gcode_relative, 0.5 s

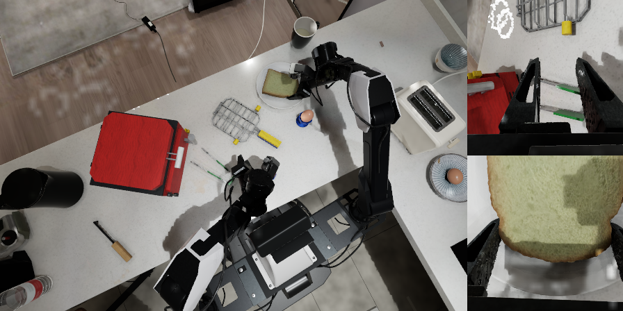R 493 -374 25, 38 37 -85, 69 -73 -1, 87. L 330 -40 139, 74 -26 -61, -67 -34 -66, 29. Camera 246 45 865, 15 -9 -98, -50 -86 0

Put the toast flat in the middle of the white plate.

T1 G91 G1 X-0.4 Y-1.7 Z12.8 A0.1 B0.0 C0.0 S101.0
T2 G91 G1 X1.2 Y0.2 Z-2.6 A0.1 B0.1 C0.1 S29.8
